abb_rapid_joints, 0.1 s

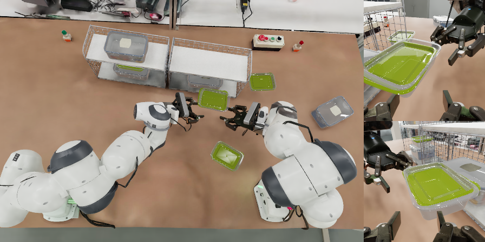R joints 103 28 -79 -166 137 103 -147, 380 -274 97, 45 79 -42, 86 -51 -5, 59. L joints 83 -50 -138 -107 -146 135 128, 394 -152 93, 19 -88 -43, -97 -23 4, 70. Camera -2 0 1176, 29 -5 -95, 1 -100 5
T_ROB_R: MoveAbsJ [103.0,28.3,-79.1,-166.0,136.9,103.5,-147.5], vmax, fine, tool0;
T_ROB_R: g_MoveTo 59.1;
T_ROB_L: MoveAbsJ [82.9,-50.1,-137.5,-106.8,-145.8,134.7,127.8], vmax, fine, tool0;
T_ROB_L: g_MoveTo 69.8;

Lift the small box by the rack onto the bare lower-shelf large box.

T_ROB_R: MoveAbsJ [109.6,28.0,-85.0,-164.9,135.0,105.8,-144.4], vmax, fine, tool0;
T_ROB_R: g_MoveTo 59.3;
T_ROB_L: MoveAbsJ [82.5,-47.8,-136.7,-108.0,-144.2,135.1,127.1], vmax, fine, tool0;
T_ROB_L: g_MoveTo 70.4;
